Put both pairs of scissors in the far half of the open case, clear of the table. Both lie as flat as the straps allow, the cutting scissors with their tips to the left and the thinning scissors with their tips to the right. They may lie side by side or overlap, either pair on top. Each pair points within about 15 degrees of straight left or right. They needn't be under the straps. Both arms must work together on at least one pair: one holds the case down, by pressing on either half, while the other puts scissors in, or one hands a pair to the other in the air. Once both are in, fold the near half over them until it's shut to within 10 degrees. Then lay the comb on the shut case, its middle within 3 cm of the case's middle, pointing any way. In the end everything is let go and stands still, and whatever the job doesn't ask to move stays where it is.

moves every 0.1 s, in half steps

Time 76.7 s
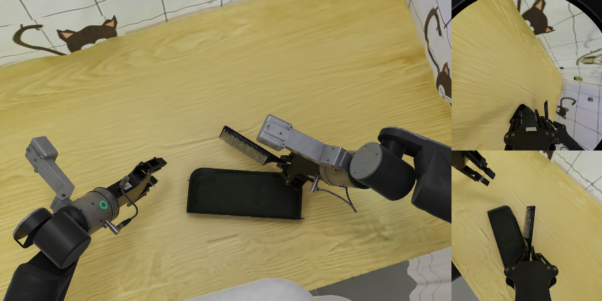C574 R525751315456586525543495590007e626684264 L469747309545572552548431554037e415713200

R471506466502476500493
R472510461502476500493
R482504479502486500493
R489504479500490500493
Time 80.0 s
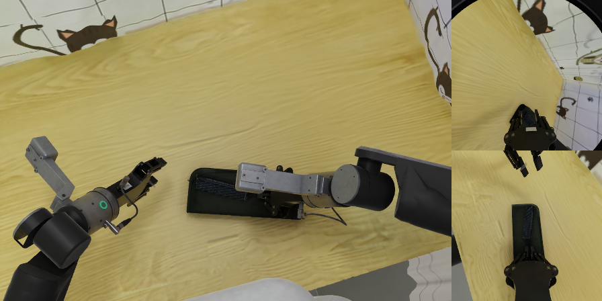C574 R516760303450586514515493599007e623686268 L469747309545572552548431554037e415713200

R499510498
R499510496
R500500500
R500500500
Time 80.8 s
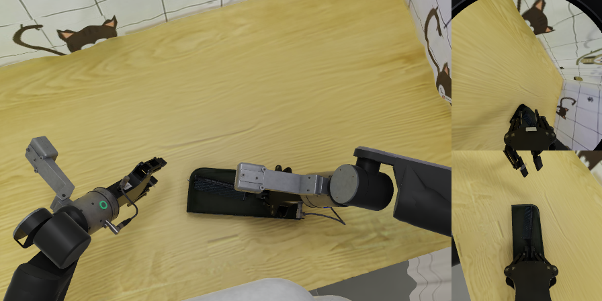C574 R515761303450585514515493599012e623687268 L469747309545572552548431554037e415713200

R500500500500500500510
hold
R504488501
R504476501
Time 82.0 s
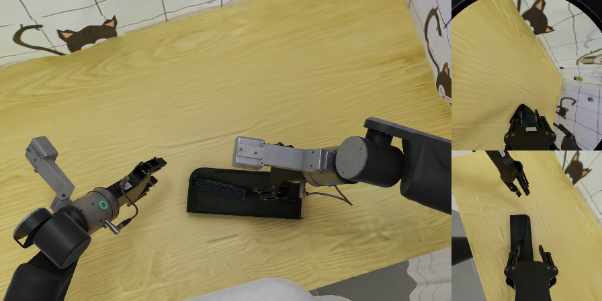C574 R514741308451586514515493599053e623683272 L469747309545572552548431554037e415713200

R498498500
hold
hold
hold
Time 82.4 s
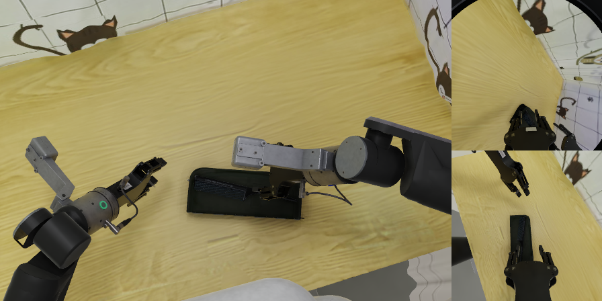C574 R514741308450586514515493599053e623683272 L469747309545572552548431554037e415713200

hold
hold
hold
hold
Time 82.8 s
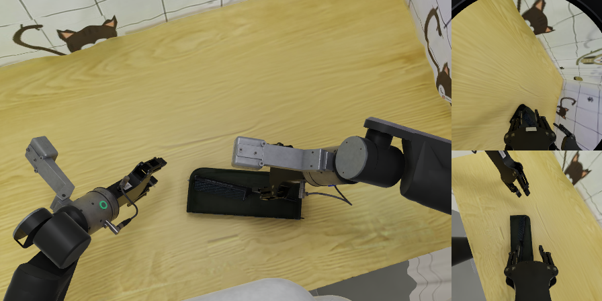C574 R514741308450586514515493599053e623683272 L469747309545572552548431554037e415713200

hold
hold
hold
hold
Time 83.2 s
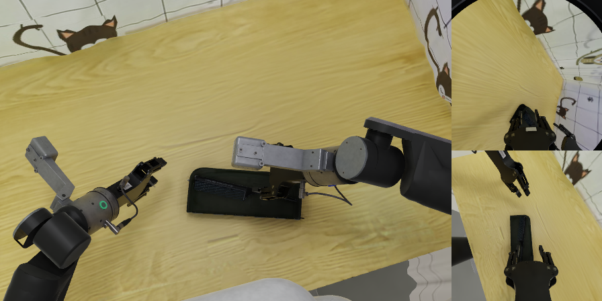C574 R514741308450586514515493599053e623683272 L469747309545572552548431554037e415713200

done
